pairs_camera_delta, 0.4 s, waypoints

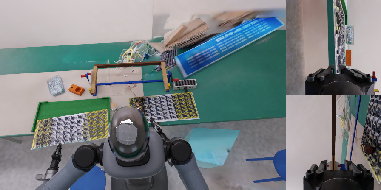R 58 179 1115, -53 -73 43, 1 50 86, 43. L -629 378 1196, -7 -75 66, 0 -66 -75, 14. Camera 1245, 0 -47 -88

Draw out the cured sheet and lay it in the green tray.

R: rotation rx=-0.1 ry=+0.0 rz=-0.1 grip=+1 | L: position x=+35 y=-37 z=+20 rotation rx=-4.7 ry=+2.2 rz=+0.5 grip=-14
